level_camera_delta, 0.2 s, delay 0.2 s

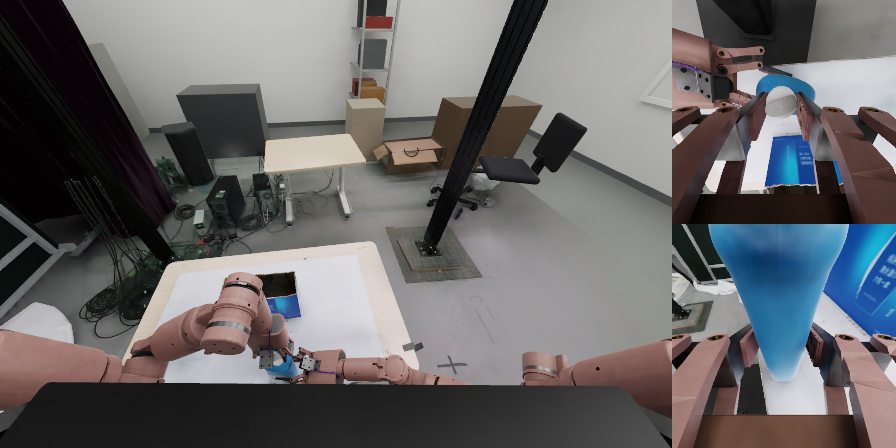R -144 748 201, -86 50 13, 16 1 99, 41. L -146 647 202, 0 100 0, -100 0 -7, 30. Base. Camera 834, 0 68 74, 100 -1 0

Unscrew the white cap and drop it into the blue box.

R500501499500500500459 L501498497499406500470 B500500500
